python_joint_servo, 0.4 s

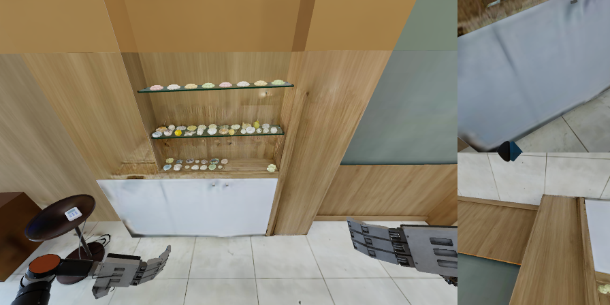R joints 52 29 77 99 -151 -50 -15, 381 -545 177, 63 -53 -57, -65 -76 -1, 140, tips -102 -33 150, -162 -199 128, -133 -217 126, -104 -235 124. L joints -79 -76 -124 86 -71 -107 -2, 462 429 -75, 89 27 -37, 28 -96 -4, 145, tips -105 36 147, -157 205 127, -127 221 126, -95 235 127. Torso joints 385. Base. Camera 122 1 691, 85 1 -53, 1 -100 -1
right.servo_j([0.906, 0.500, 1.337, 1.732, -2.642, -0.869, -0.263])
right.gripper.move(0.140)
right.move_thumb(-0.102, -0.033, 0.150)
right.move_index(-0.162, -0.199, 0.128)
right.move_middle(-0.133, -0.217, 0.126)
right.move_ring(-0.104, -0.235, 0.124)
left.servo_j([-1.386, -1.330, -2.161, 1.503, -1.237, -1.870, -0.038])
left.gripper.move(0.145)
left.move_thumb(-0.105, 0.036, 0.147)
left.move_index(-0.157, 0.205, 0.127)
left.move_middle(-0.127, 0.221, 0.126)
left.move_ring(-0.095, 0.235, 0.127)
torso.move(0.385)
base.move(0.000, 0.000, 0.000)

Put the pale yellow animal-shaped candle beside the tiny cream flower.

right.gripper.move(0.142)
right.move_thumb(-0.102, -0.034, 0.149)
right.move_index(-0.163, -0.199, 0.128)
right.move_middle(-0.134, -0.218, 0.125)
right.move_ring(-0.105, -0.236, 0.123)
base.move(0.016, 0.012, 0.000)
